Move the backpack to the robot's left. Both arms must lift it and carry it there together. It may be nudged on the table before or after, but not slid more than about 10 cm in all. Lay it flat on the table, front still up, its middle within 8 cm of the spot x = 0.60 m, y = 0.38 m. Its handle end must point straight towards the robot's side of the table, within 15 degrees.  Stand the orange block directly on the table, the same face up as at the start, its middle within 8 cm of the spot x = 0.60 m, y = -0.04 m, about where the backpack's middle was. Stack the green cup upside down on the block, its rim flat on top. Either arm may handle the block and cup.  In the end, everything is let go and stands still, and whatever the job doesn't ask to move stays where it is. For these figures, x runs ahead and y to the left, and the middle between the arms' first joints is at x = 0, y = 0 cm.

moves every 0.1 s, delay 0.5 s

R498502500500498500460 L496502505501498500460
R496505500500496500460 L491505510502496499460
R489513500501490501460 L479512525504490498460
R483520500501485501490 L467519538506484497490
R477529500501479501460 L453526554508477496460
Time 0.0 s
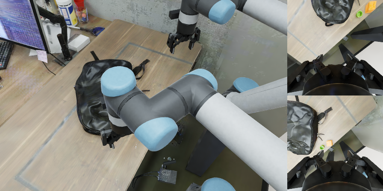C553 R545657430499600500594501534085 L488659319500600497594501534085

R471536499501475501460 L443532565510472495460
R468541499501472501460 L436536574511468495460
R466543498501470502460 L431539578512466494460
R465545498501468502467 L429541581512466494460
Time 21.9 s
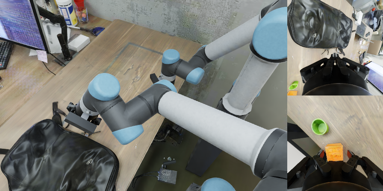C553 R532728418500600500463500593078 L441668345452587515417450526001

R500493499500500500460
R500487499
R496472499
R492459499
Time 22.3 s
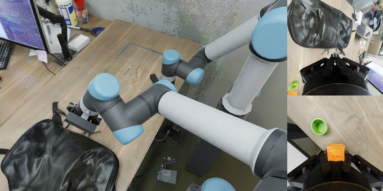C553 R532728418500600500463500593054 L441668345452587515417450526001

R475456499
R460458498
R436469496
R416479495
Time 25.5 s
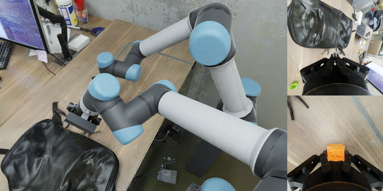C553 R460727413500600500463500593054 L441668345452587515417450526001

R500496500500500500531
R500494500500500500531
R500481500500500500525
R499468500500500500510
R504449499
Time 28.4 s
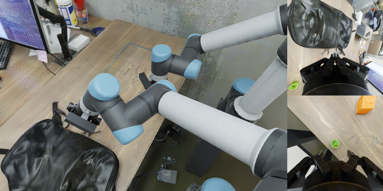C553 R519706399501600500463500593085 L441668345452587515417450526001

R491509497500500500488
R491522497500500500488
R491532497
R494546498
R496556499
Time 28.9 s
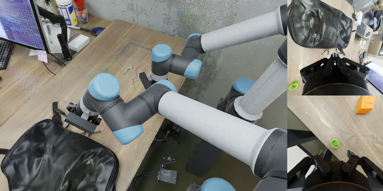C553 R519706399500600500463500593085 L441668345452587515417450526001

R498558499
R500556499
R500544498
R501533498
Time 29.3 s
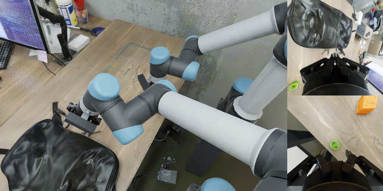C553 R517710399500600500463500593073 L441668345452587515417450526001

R501522498500500500460
R501515498500500500460
R501509498500500500460
R501506498
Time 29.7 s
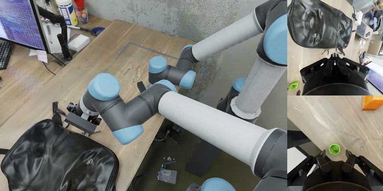C553 R516722399500600500463500593073 L441668345452587515417450526001

R500504498499500500460
R500503498499500500460
R501502498499500499460
R501502498499500499460
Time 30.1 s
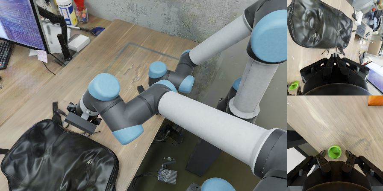C553 R516728399500600501464500593066 L441668345452587515417450526001

R502502498
R502502498
R502502498
R501502498
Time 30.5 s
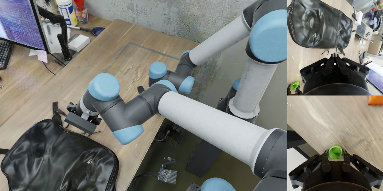C553 R516729399500600501464499593046 L441668345452587515417450526001

R501502498
R501502498
R502502498
R501496498 L502499504502501499540
R501489498 L504499508504502499540
R501469499 L510499520510505496540
R500449499 L516498530516507494540
R496425502495501501490 L522497542523510492540
R492407505490501502490 L527497551528512490540
R483401513479503503490 L531496557532514488537
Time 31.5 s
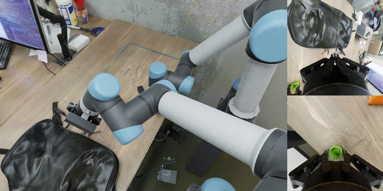C553 R516729399500600500464500593046 L442668345453587516417450526001

R474400520469504504490 L533496560534515487536
R465410528459505504490 L535495562535515487530
R458420534453506505490 L535495562535515487518
R453430538448507506490 L535495562535515487505
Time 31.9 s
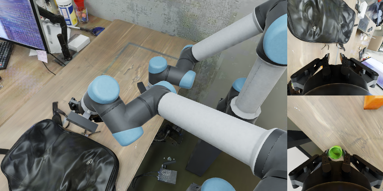C553 R516719399501600499464502593046 L445668352458586528416451524040

R450437542446507506490 L536495562535515487500
R449441544445508506490 L536495561535515487500
R448444546445508506490 L536495561535516487500
R448446546445508506490 L536495560535516486500
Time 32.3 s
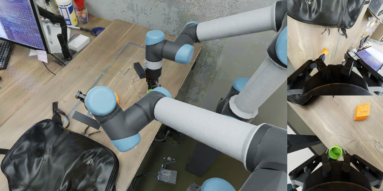C553 R511697402499597476466522591046 L453667366471578556414453521074

R449447546445508506490 L536496560535516486500
R454454541445508506490 L537495560536516486500
R460460537446508505490 L537495560536516487500
R470471528454508504490 L535496556533515488500
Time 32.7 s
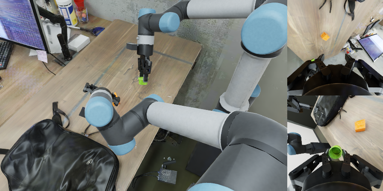C553 R500681411494577437469559575046 L461665382487560579412457518076

R479479520461507503490 L533497551531514489500
R487488513472505502490 L527499544524511491500
R492493508482504502490 L522500538518509493500
R495497505490502501490 L517500536511506496500
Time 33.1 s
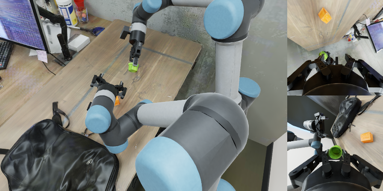C553 R489669420487540409469585542046 L469663397503534594409462517076

R497498504495502501490 L513501537507503498500
R498499503 L511501540504502499500
R499500503 L510501542
R499500502 L508501537
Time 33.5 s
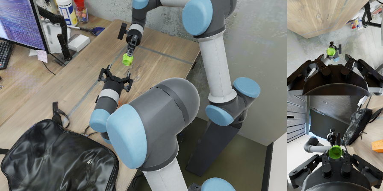C553 R483663425482507402468594513046 L476662409516508598408466518076

L507501532
L505501523500500500460
L503501516500500500460
L501501510500500500460
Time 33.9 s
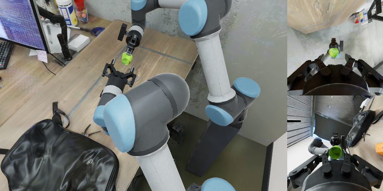C553 R482663426480500402467594507046 L480662418520501598408467519076

L500501506
L500501504500500500460
L500501503500500500460
R500500500 L500500500500500500460
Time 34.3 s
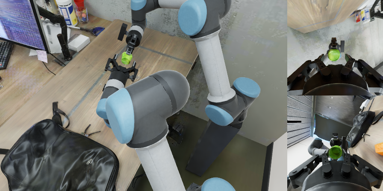C553 R482663427480500402467594507046 L482662426520500598408466519076

L500500500500500500460
L500500500500500500460
hold
R500500500500500500531
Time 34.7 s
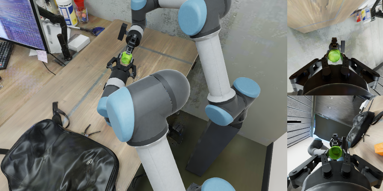C553 R482663427479500402467594507046 L482662427520500598408466519044

R500500501500500500531
R500500501500500500531
R500500501500500500531
R502500506500500500525 L499500496
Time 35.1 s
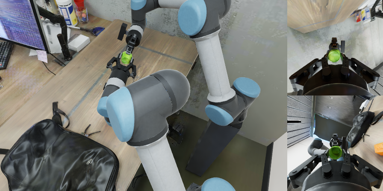C553 R482663427479500402467594507046 L482662427520500598408466519044

R503500511500500500510 L499500493
R506500525 L496501481
R508500538 L493501470
R510500548 L491507469494500501490
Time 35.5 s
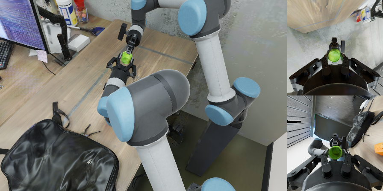C553 R482663427479500402467594507059 L482662427520500598408466519044

R512500555 L489514472489500503490
R511500549 L487527482477500505490
R509500541 L485538491466500507490
R506500527 L483549497456500509490
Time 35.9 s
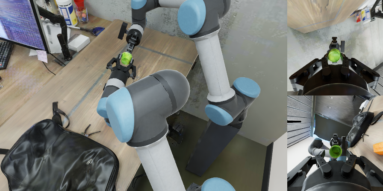C553 R482663430480500402467594507077 L482662426520500598408467519044

R504500517 L482556500448500511490
R502500509 L482561500443501512490
R501500504 L482563500440501513490
R501500502 L482564499438501513490
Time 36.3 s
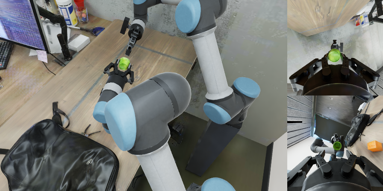C553 R485663442480501402467594507077 L479666420520509597408467522044

L481564499436501514490
L481562498435502514490
L481558498436502514490
L484549498443502512490
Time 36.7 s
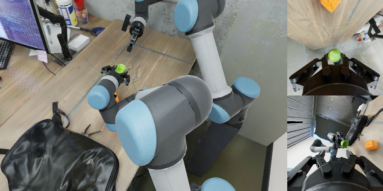C553 R486663447480501402467594507077 L474678421517546587410471533044

L486541498449501511490
L490528499462501508490
L493518499472501506490
L496510500483501504490
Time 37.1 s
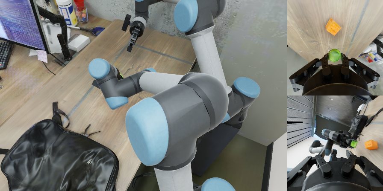C553 R486663447479500402467594507077 L469694422510585552413483545044

L498506500490500502490
L499503500495500501490
hold
hold
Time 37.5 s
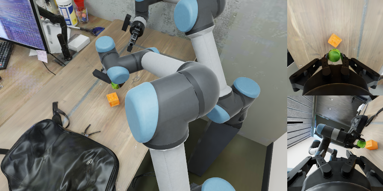C553 R486663447479500402467594507077 L466705421503599512414496551044

hold
hold
hold
hold
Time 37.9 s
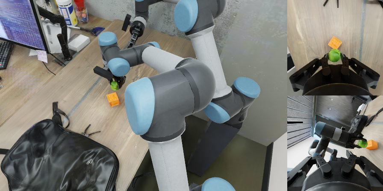C553 R486663447479500402467594507077 L465706421500600501414500552044

hold
L497504496
L494507492
L489517484
L484527476
L484530476
L486531479
L491527485
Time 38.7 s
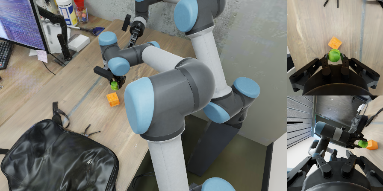C553 R486663447479500402467594507077 L465707421500600500414500552043

L494522490
L497516494
L498511496
L499507497
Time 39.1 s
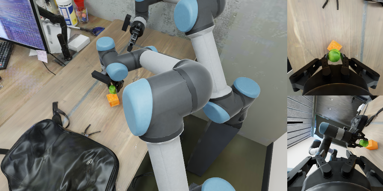C553 R486663447479500402467594507077 L462711417500600500414500552043

L499504497
L500503497
L500501498
hold
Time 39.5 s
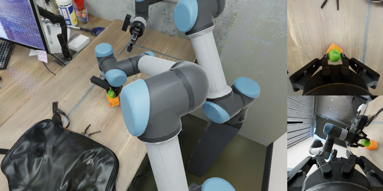C553 R486663447479500402467594507077 L460717415500600500414500552043

hold
hold
hold
hold
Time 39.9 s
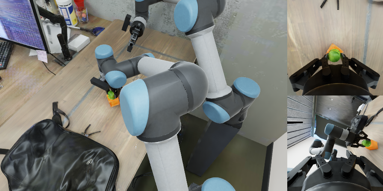C553 R486663447479500402467594507077 L460718414500600500414500552043

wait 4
L500498501500500500533
L500497501500500500533
L500495501500500500533
L500494501500500500533
L500483501500500500532
L500473501500500500517
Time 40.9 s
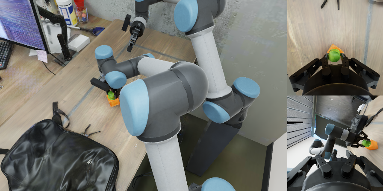C553 R486663447479500402467594507077 L460718414500600500414501552043

L500455500
L500440500
L500438500
L500441500
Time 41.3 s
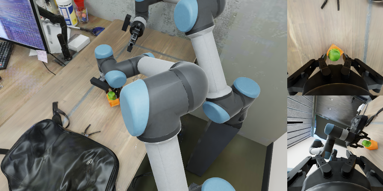C553 R486663447479500402467594507077 L460717414500600499414501552067

L500457500
L500471500
L500484500
L500492500
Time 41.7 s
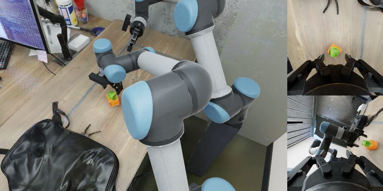C553 R486663447479500402467594507077 L460708414500600499414501552076

L500496500
hold
hold
hold
